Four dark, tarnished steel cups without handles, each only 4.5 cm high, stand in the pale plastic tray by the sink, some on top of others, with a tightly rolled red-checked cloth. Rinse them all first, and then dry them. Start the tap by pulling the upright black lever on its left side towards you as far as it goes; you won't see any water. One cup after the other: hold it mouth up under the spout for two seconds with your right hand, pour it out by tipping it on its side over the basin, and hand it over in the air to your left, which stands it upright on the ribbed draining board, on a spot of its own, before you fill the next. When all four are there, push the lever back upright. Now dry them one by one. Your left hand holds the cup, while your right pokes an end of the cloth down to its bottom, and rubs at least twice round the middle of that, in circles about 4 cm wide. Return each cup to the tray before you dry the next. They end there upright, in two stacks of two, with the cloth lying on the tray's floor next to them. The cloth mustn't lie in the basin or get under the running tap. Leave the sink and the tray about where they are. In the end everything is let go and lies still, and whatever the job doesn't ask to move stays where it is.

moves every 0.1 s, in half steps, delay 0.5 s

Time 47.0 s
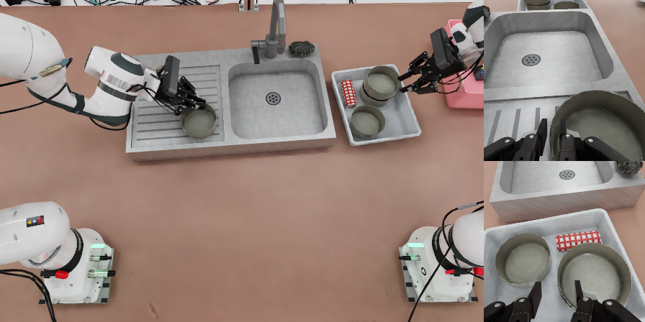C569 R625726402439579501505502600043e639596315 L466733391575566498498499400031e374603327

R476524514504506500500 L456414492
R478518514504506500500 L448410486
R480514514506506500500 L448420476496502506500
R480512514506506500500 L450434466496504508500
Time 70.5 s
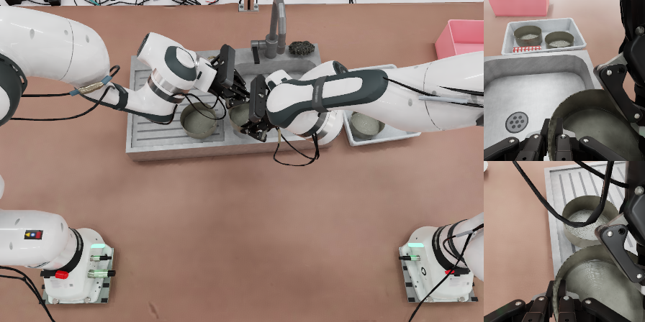C569 R497718361439579503507502600010e606597303 L506718387576565495495498400011e389606328

L498498496
L498496496
L500496496
L500496498
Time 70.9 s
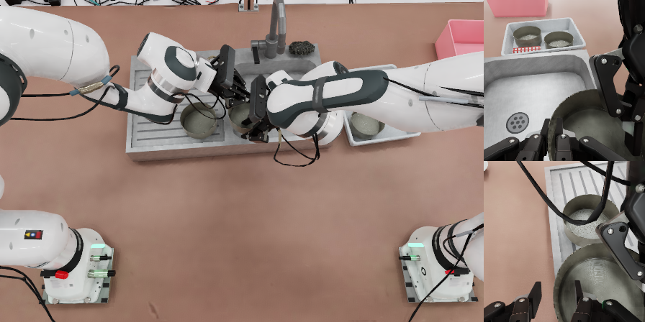C569 R498719360439580503507502600043e606597303 L506718387576565495494500400011e389606328

L500496498
L500496498
R508486500 L500496496
R516470500 L500496496
R532444498 L500496496
R544424496 L500496496
R552412494 L500496498
R566414497 L502496498
R578422499500500498500
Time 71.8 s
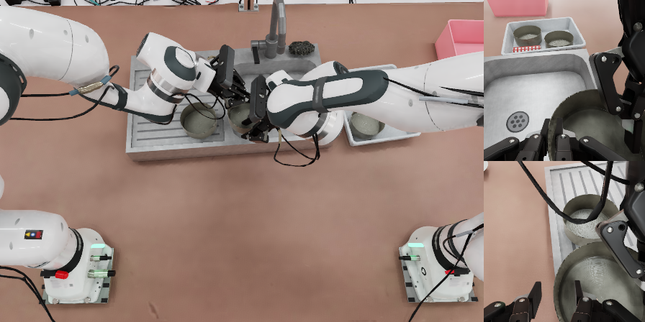C569 R498717361439579503507501600043e608596301 L506718387576565495494500400011e389606328

R564448499
R570474507500498498500 L490498508
R574494515500496500500 L478496518
R582510525500494500500 L458496538
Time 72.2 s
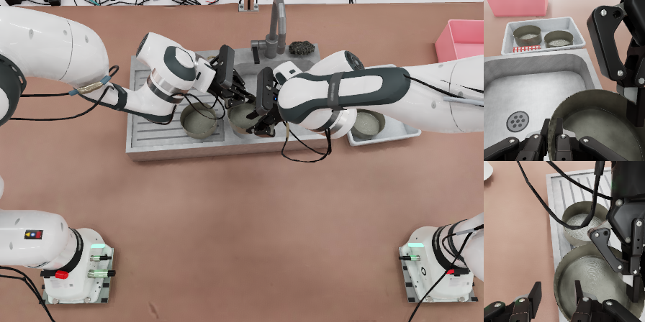C569 R503707361439579503507501600043e613593296 L506718387576565495494500400011e389605328

R588514533500492500500 L442494553498498500490
R588512535500492502500 L433494561
R584508533502494504500 L431494565
R582506531502494504500 L435492563
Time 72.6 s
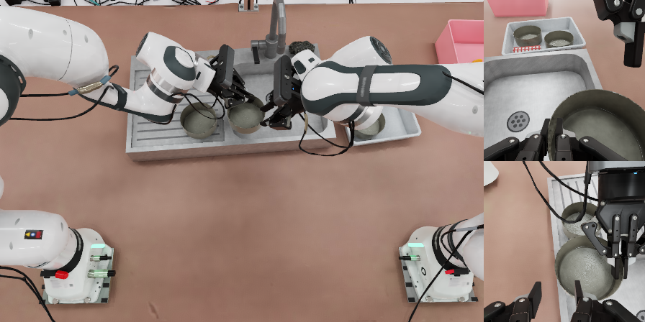C569 R514701362439580503506501600043e620589289 L505717388576565496494500400011e388605328

R582504529502494504500 L439492565
R580504529502492504500 L443490567498498500490
R580504531502492504500 L445490568
R582506533502492504500 L445490568
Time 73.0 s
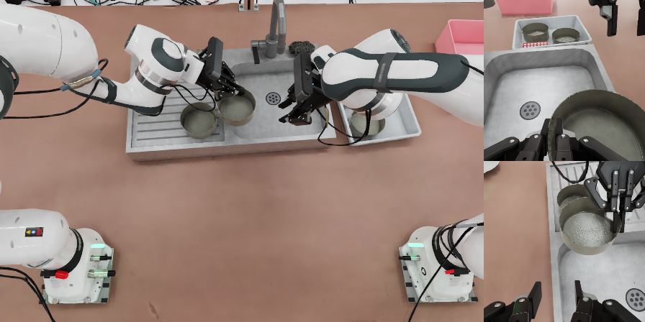C569 R528705367441580500503502600043e623588288 L495717395576565496495500400011e385605328

R584506535502492504500 L445492568
R586508535504492502500 L443492571498496498490
R586508535504492502500 L443494573
R584510535504490500500 L445498572
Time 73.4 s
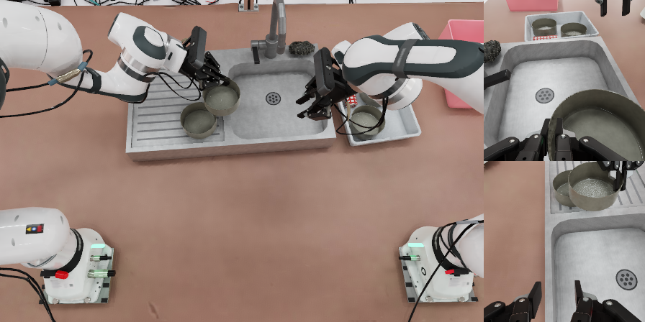C569 R541707372440580498500502600043e626588288 L484716404575566496495500400011e381604328

R584512535502490500500 L445502572
R584512537502490500500 L457528566
R584516541502492502500 L467552560
R582518545502492502500 L488574544
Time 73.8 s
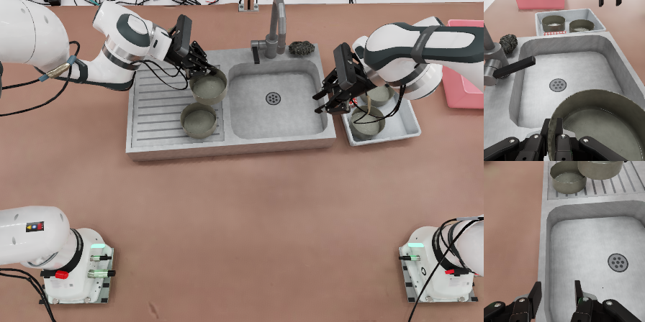C569 R556709377439579496497503600043e629588290 L472714414575566498497501400011e377605329

R582522547502490500500 L506588534
R582526551502490500500 L516584526
R580528557502490500500 L518578528
R581528561502490500500 L516568528
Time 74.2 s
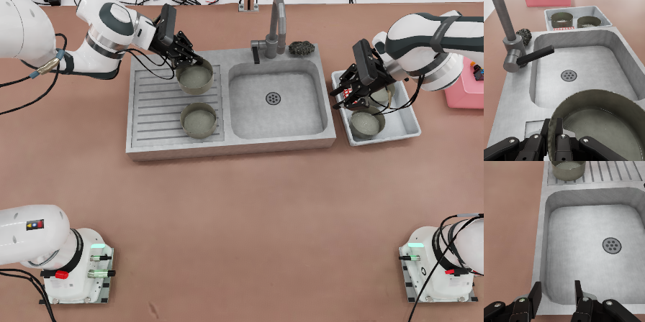C569 R568710380439579494494503600043e631588291 L463714421575566499497501400011e375606330

R583530563502490500500 L516562528
R583530563502490500500 L516556528
R583532563502490500500 L516554526
R585532563502490500500 L516546526
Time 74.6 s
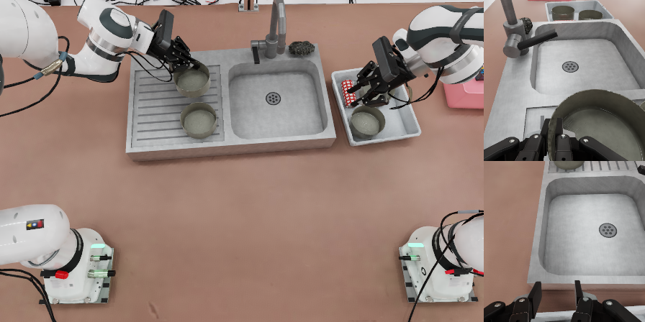C569 R581712383439579493492502600043e633588293 L462723422575566496497498400011e374610335

R585532563500488500500 L516538524
R587532563500488500500 L516532524
R589532565500488500500 L514528524
R589534565502490500500 L514528524
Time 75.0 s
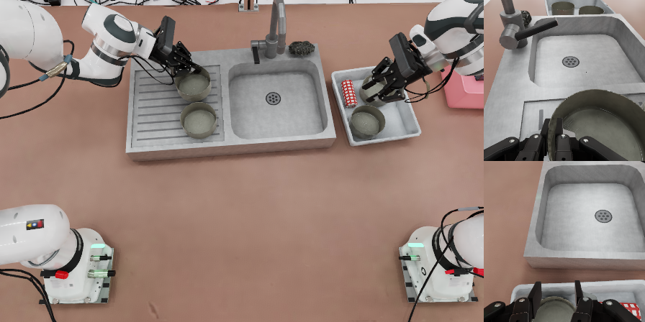C569 R594714388439579492489502599043e635589298 L462728422576565496497498400011e373613338

R591534565502490500500 L514528522
R589540563502490500500 L514528522
R587544561502488500500 L514528522
R562540551500490500500 L514528522
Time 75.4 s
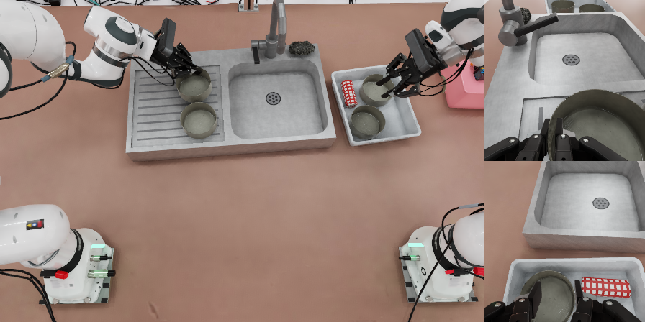C569 R607716393439579489485502599043e637592305 L462729422576565496497498400011e373614339

R550550546500490498500 L514528522
R538556542500492498500 L514530522
R528550536502492498500 L514528518
R522552532502492498500 L510524514
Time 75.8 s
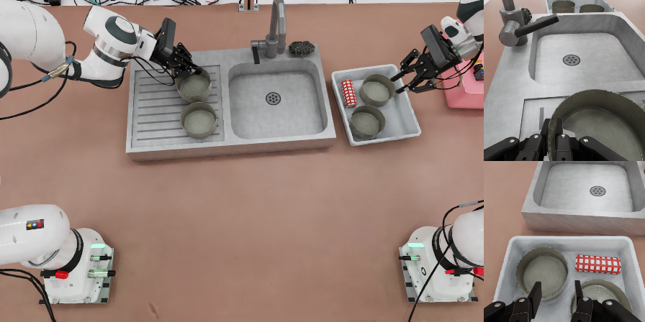C569 R620719398439579488483501598043e640595312 L462729422576565496497498400011e373614339

R520550530502494498500 L506518510
R516544528502494498500 L504514508
R514542528 L502512506
R510542528 L502510504
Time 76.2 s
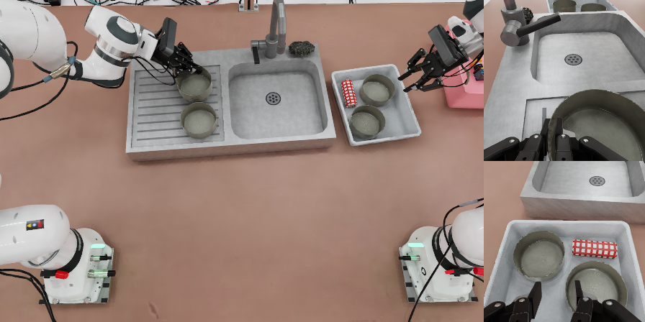C569 R626724401439578487481502598043e642598318 L463730424576565497497499400011e373615340

R510540528 L502512504
R508536528 L502512504
R508538530 L502512504
R508538530 L502512504
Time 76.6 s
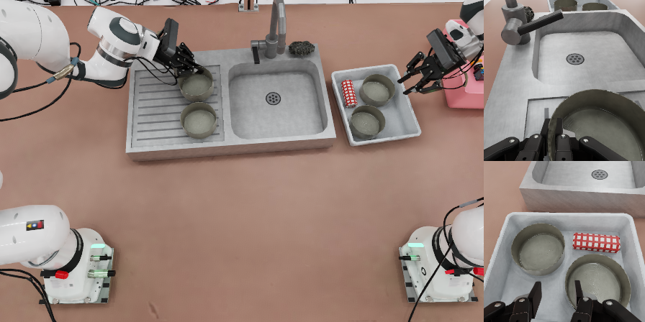C569 R628728401440578485480503598043e642600321 L464731425576565497497499400011e374617341

R506540530506498500500 L502512504
R506536530 L502510502
R504532532 L504508502
R504526534 L502504502
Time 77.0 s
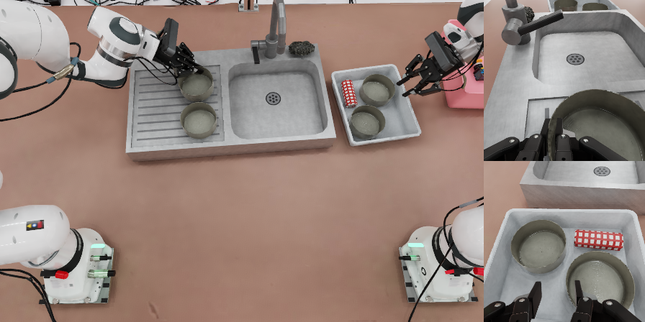C569 R628730401440578484479504598043e642602323 L464731425576565497497499400011e374617341

R502522534506500500500
R500520534506500500500
R500520532
R500520532
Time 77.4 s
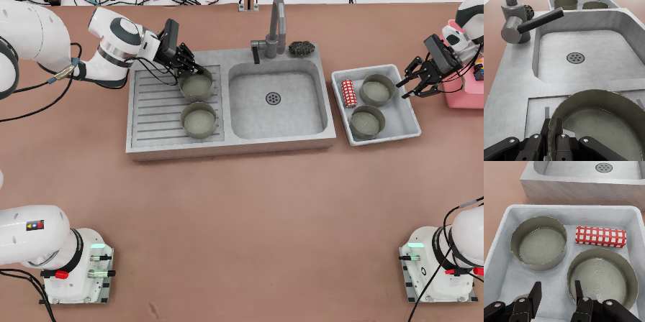C569 R629733401440578484478504598043e642602324 L464733425576565497497499400011e374618341

R500522532
R500522532
R500522532
R500522532
R500522532
R498520528
R498516522
R498508512
R500500506
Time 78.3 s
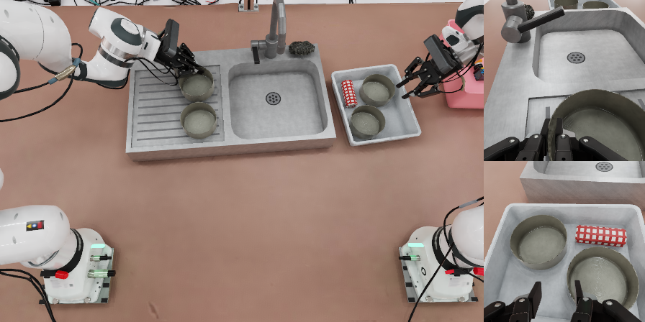C569 R629733402440579484478503598043e642603325 L464733425576565497497499400011e374618342

R500494502
R500492500
R498490498
R498492498
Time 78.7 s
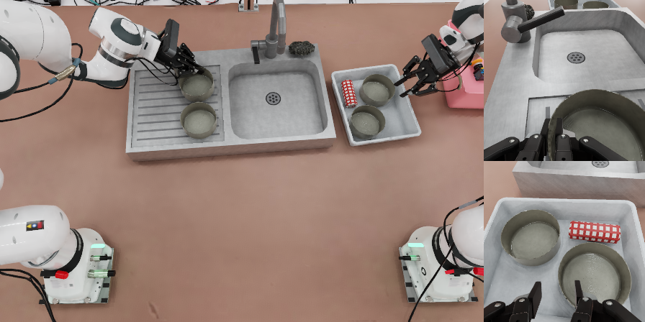C569 R629736405440579485478502598043e642605327 L464733425576565497497499400011e374618342

R498492498
R498492496
R500492496
R500492496
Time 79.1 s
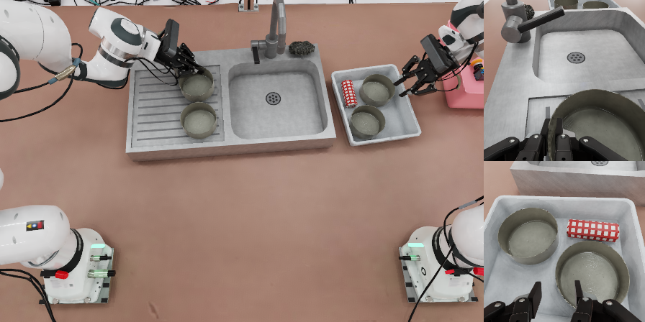C569 R629737405441579485478502598043e642606328 L464733425576565497497499400011e374618342

R500492496
R492502494 L500500500500498500532
R484514492 L500500500500498500532
R474532488 L500500500500498500532
R466550482 L500500498498498500521
R466558478 L494490498498498500509
R468556478 L488478498
R476544480 L474452498
R482532484 L460430498
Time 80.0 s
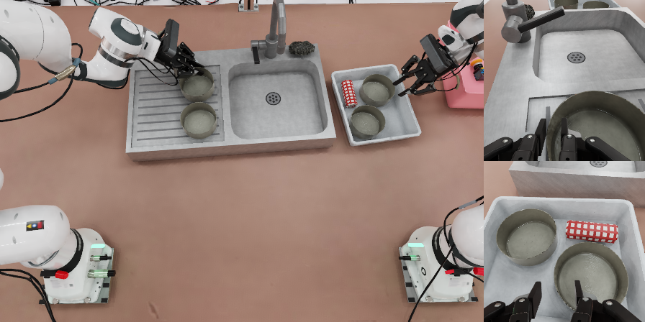C569 R627737406440579486478501598043e642606329 L464733425576565497497499400033e374618342

R486520486 L456422494
R488514486 L452420486
R490512486 L456430480
R490512486 L460444472
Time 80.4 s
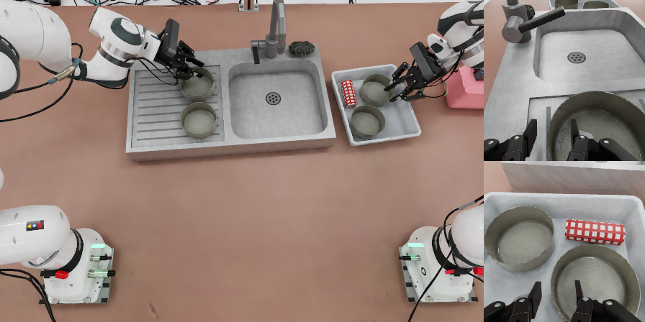C569 R623746404439578486478501598043e641609331 L464732426576565498497500400043e373617341

R492512486 L464454470496502504500
R492510486 L468462470496502504500
R494510486 L470468470494502504500
R492510486 L472472472494502504500
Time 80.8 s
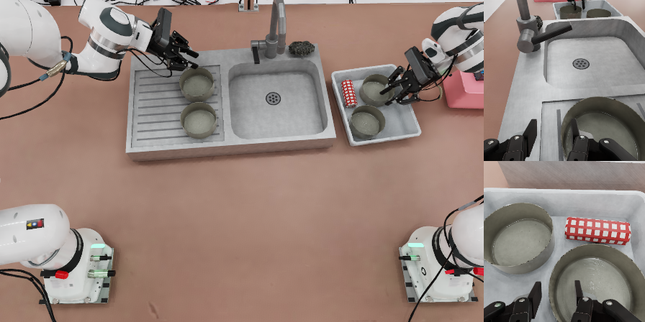C569 R621748404439578486479501598043e641610333 L459722429577564499499501400043e372613338

R492510486 L474474472494500502500
R490512486 L474474474
R490512486 L476472474
R492510486e502496496 L478474474
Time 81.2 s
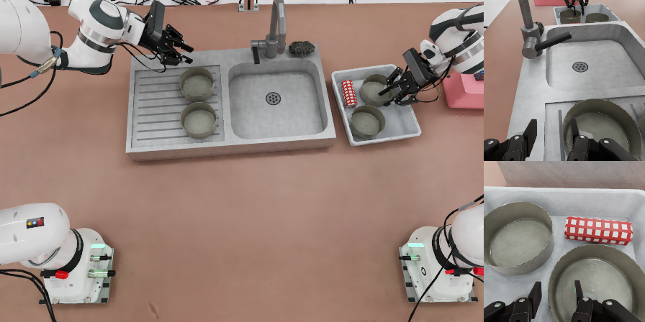C569 R621750404439578486479501598043e641611333 L456717429577564499498501400043e371610335

R494508486e502496496 L482478474
R496504486 L484484472
R500502486 L486488472
R504500486 L486490474
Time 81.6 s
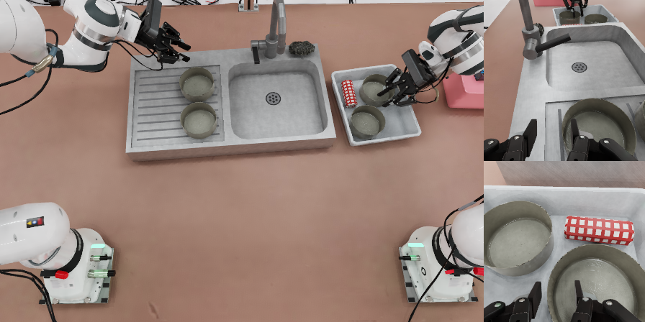C569 R620751404439578486479501598043e641611334 L455715429576564499498501400043e371609334

R504500486 L486488474
R502500486 L486488476
R502500484 L486488476
R502500484 L486488476
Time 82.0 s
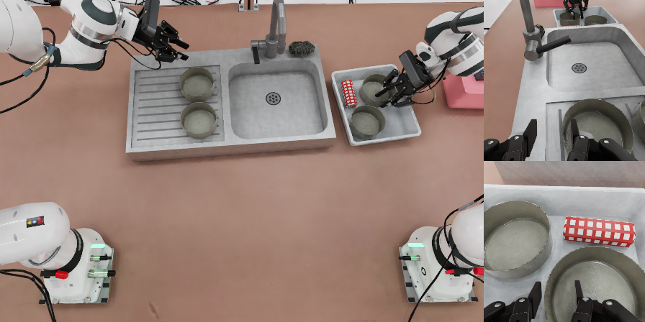C569 R619752404439578486478501598043e641611334 L454714429576564499498501400043e371608333

R502500486 L486488476
R502498488 L486488476
R502498488 L486488478
R504498488 L490490484
R504498488 L496494490
R504498488 L500498494
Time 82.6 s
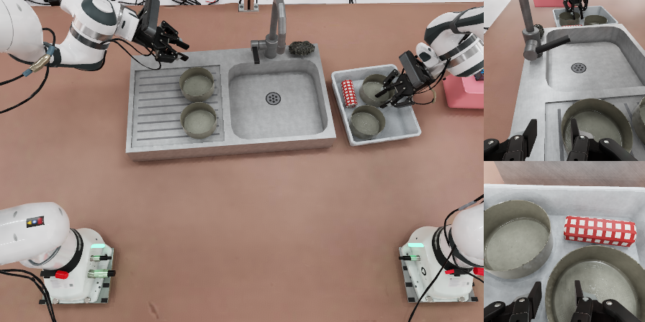C569 R619752403439578486479501598043e641611334 L454714428576564499498500400043e371608332

R502498488
R502496488
R502496490
R502494494 L504498502
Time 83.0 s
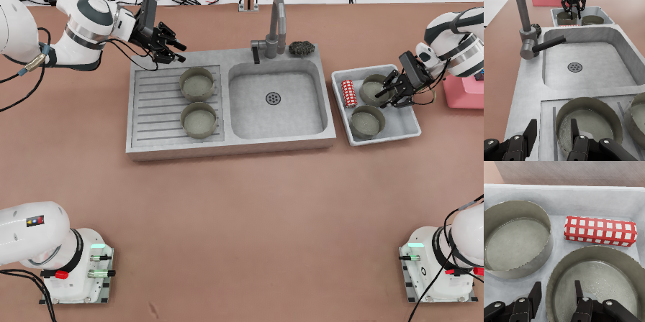C569 R619752403439578486479501598043e641611334 L452712426576565498498499400043e370606331

R502492496 L504498502
R502492496 L504498502
R502492496 L504498502
R502492496 L504498502
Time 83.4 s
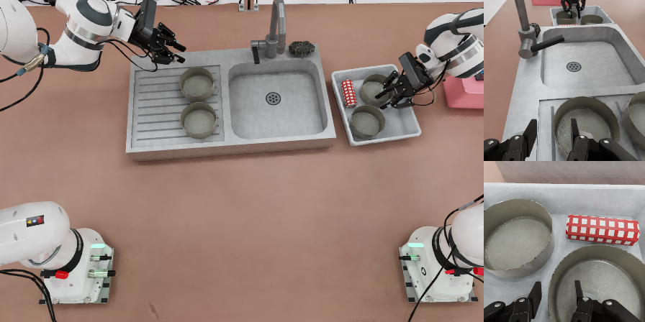C569 R619753403440578486479501598043e641611334 L452712425576565498498499400043e370606330

R502492496 L504498502
R502492496 L504498502
R502492496 L504498502
R502494496 L504498502
R500496496 L502498502
R500498498500500500460
R500500500500500500460
R500502500500500500460
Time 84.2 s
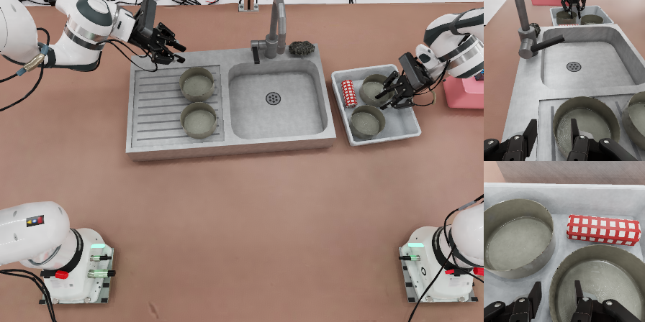C569 R619752402440579486478501598043e641611334 L452712425576565498498499400043e370606330

R500504500500500500475
R500504500500500500490
R500504502498500500493
R500504502500500500493
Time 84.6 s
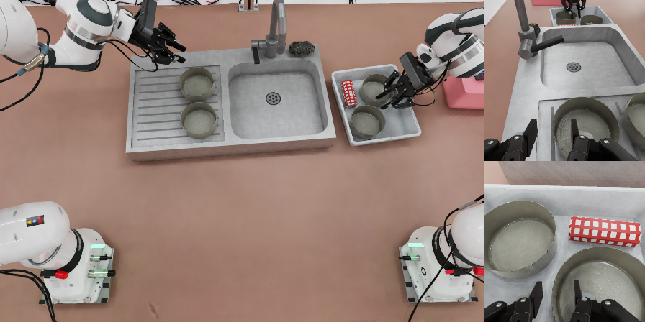C569 R619751402440579486478501598018e641610333 L452712425576565497498499400043e370606330

R500504502500500500493
hold
hold
hold
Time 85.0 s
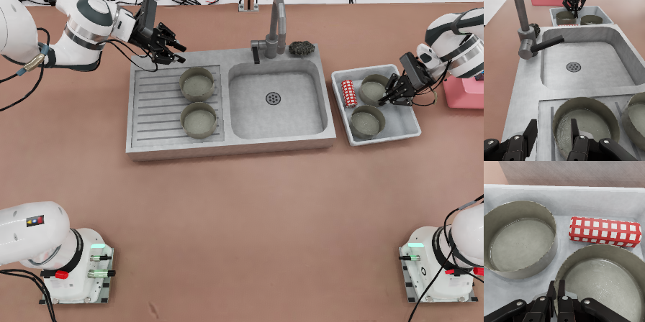C569 R619751402440579486478501598008e641610333 L452712425576565497498499400043e370606330

hold
R500486500
R500468498
R502426492
R502386486
R500352478
R500332474
R478350472496508502493
R458376472496512504493
R430424475496516506493
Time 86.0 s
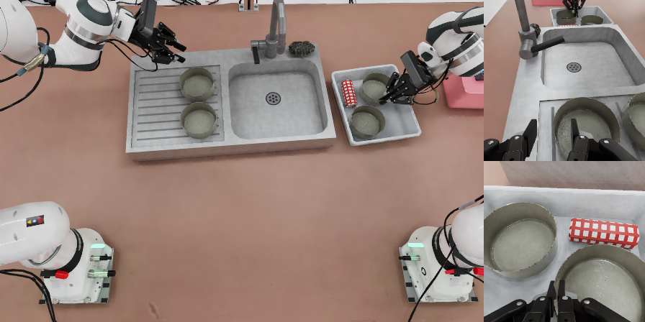C569 R619747402441579486477500597008e641607329 L452712425576565498498499400043e370606330

R410462479496518506493
R394486487496520508493
R388498495498522508493
R390498501498524508493
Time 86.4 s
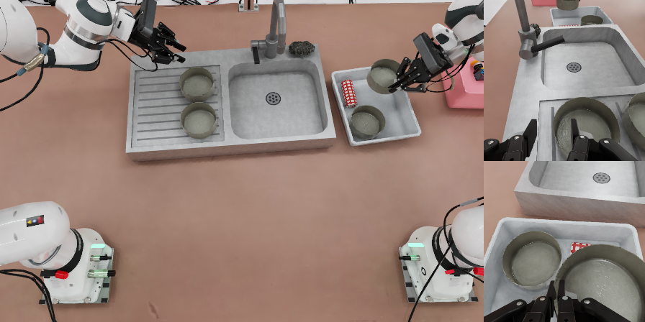C569 R618725400440579488480499598008e640598317 L452712425576565498498499400043e370606330

R392492503498524508493
R394488503500526508493
R394484505500526510493
R394482503500526510493
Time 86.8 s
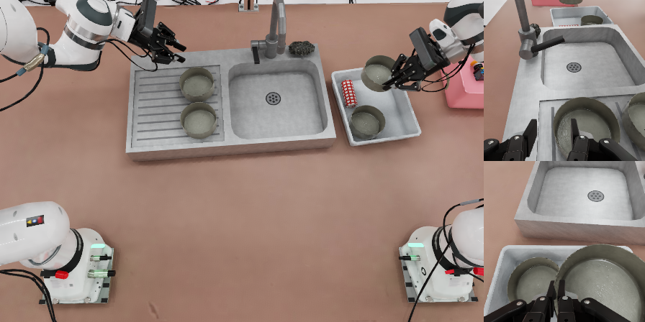C569 R606721397438578491486500599008e638594310 L452712425576565498498499400043e370606330

R394482501500526510493
R394484503498524510493
R394484503498524508493
R394484503498524510493
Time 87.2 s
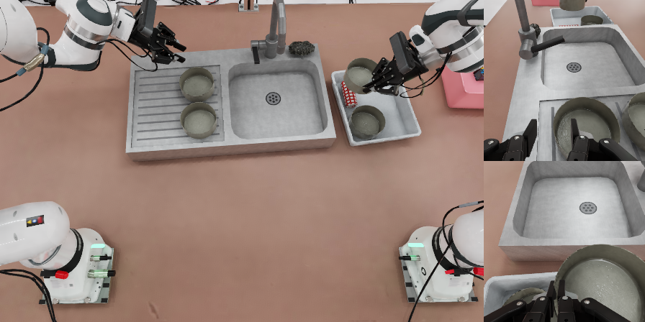C569 R591722397435576497496500600008e634593309 L452712425576565498498499400043e370606330

R394484505498524510493
R392488505498524510493
R394492505498522508493
R392496507498520508493
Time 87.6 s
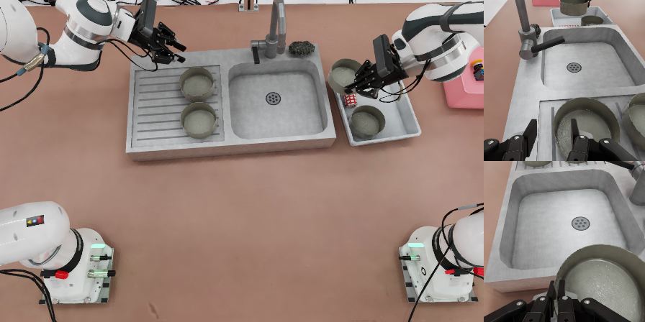C569 R577722396433574504506500600008e631593307 L452712425576565498498499400043e370606330

R390502511498518508493
R388510515496516508493
R384516523496514508493
R382522531496512508493
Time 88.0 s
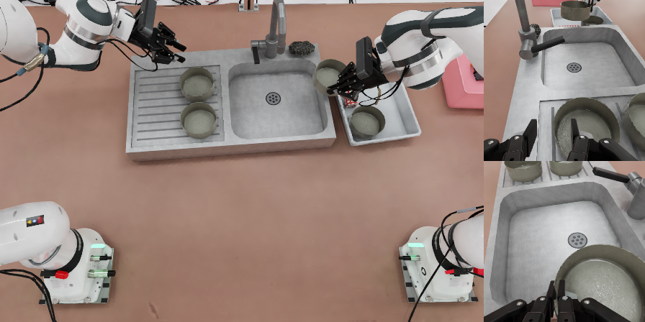C569 R562721396432573511515499599008e627593307 L452712425576565498498499400043e370606330

R380528535496512508493
R406524535496510508493
R412526533496508508493
R420524533496508508493
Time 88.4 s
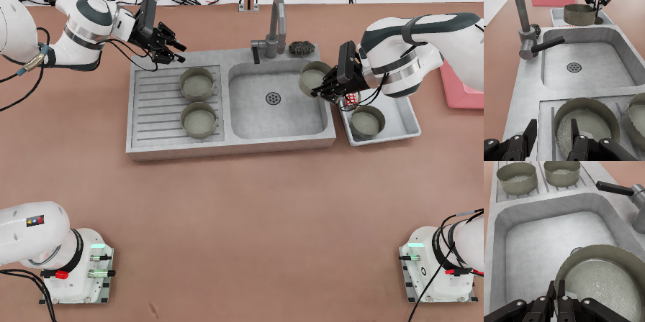C569 R550721393432572515521499598008e623594307 L452712425576565498498499400043e370606330

R432518533496508508493
R432516529498506506493
R436516527498506506493
R442512525498506506493
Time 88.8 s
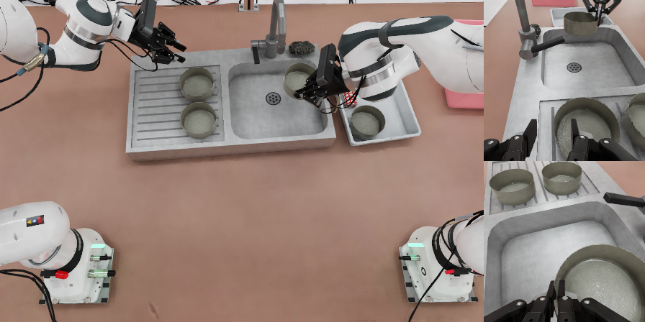C569 R537724394432572516523499597008e618597311 L452712425576565498498499400043e370606330

R444512522496506506493
R448512522496506506493
R450512522496508506493
R454512522496508506493
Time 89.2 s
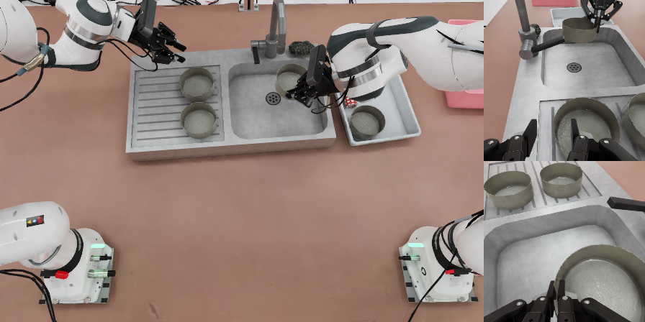C569 R532726396432571516523499597008e616599314 L452712425576565498498499400043e370606330

R454512520496506506493
R452512520496506506493
R452514520498506506493
R456512520498506506493
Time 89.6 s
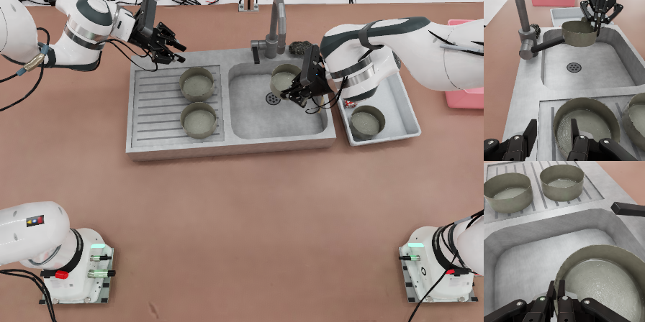C569 R529726396432571516523499597008e615601316 L452712425576565498498499400043e370606330

R462512518498506506493
R466510518498506506493
R470508518498506506493
R470508518498506506493
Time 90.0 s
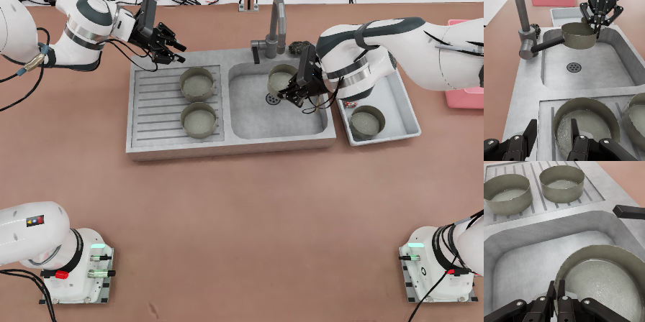C569 R527727396432571516523500597008e614602317 L452712425576565498498499400043e370606330

R470508518498506506493
R470508518498506504493
R470508518498504504493
R470508516498504506493
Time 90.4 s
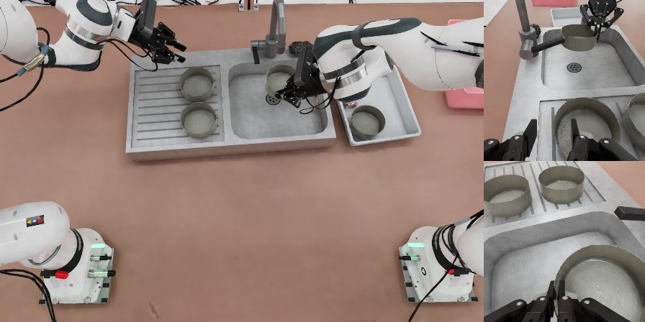C569 R526728397432571517524500597008e613602317 L452712425576565498498499400043e370606330

R470508516498504506493
R470508516498504506493
R470508516498504506493
R470508516498504506493
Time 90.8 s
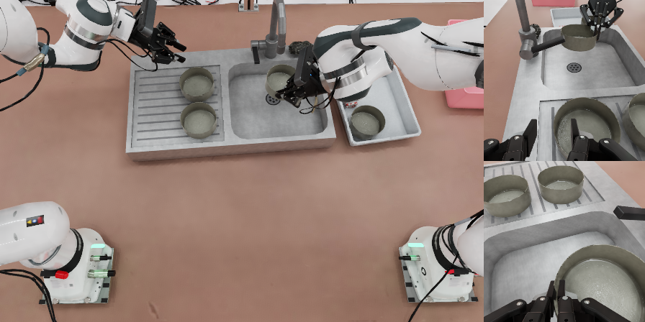C569 R526727397432571517524500597008e613602317 L452712425576565498498499400043e370606330

R470508516498504506493
R472508514
R480508512
R492506510
R500502506
R506496504
R506494500
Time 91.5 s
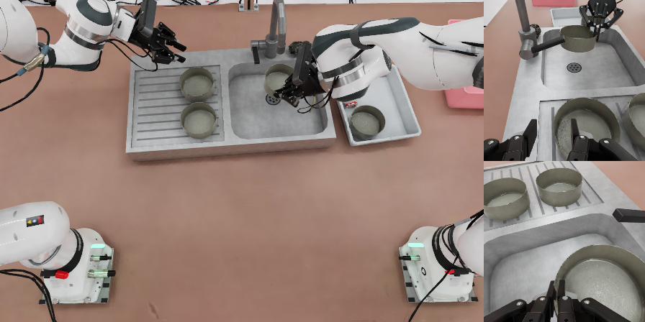C569 R523728398431570517525501597008e612603318 L452712425576565498498499400043e370606330

R504492496
R504494494
R504494494
R504494494
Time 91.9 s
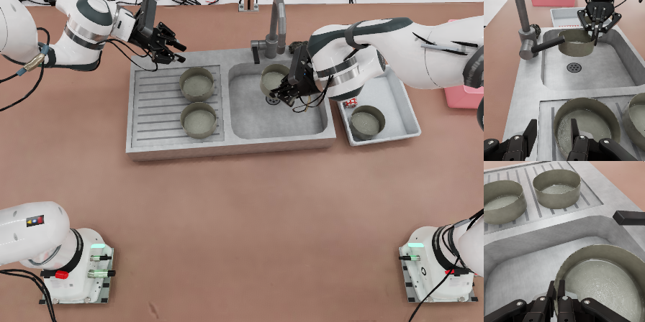C569 R521729399430569518526502597008e611605320 L452712425576565498498499400043e370606330

R504494494
R504494494
R504494494
R504494494
R504494494
R506494496
R506494496
R506494496
R504494494
R504494494
R504494494
R504494494
R504494494
R504494494
R504494494
R504496494
R504498494
R502498496
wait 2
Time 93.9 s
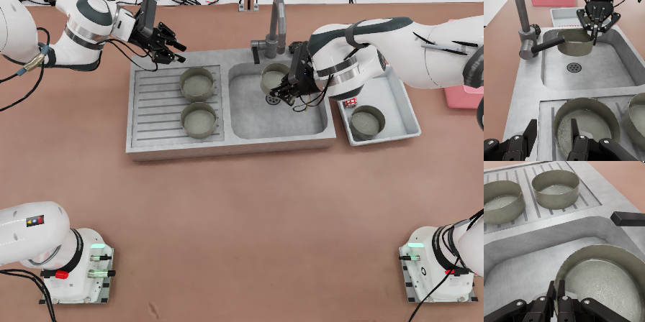C569 R521729399430569518526501597008e611605320 L452712425576565498498499400043e370606330

hold
hold
R500500500492502502493
R500496498488504504493
